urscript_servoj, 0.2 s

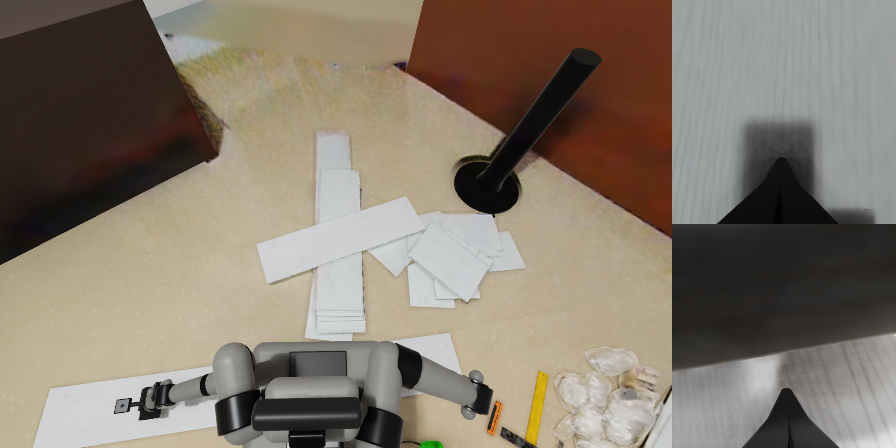R joints 9 75 -52 -78 2 -51 -19, 118 -263 30, 14 78 -61, 98 -18 0, 0. L joints 1 5 101 -67 -3 31 -6, 3 649 21, -6 65 -76, 100 10 1, 0. Camera 34 -36 1331, 49 -3 -87, -2 -100 2
servoj([0.1542, 1.3173, -0.9087, -1.3614, 0.0351, -0.8855, -0.3265]) # right
rq_move(255) # right
servoj([0.0095, 0.0890, 1.7590, -1.1608, -0.0581, 0.5358, -0.1075]) # left
rq_move(255) # left

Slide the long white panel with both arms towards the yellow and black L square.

servoj([0.0060, 0.0992, 1.7540, -1.1600, -0.0588, 0.5252, -0.1004]) # left
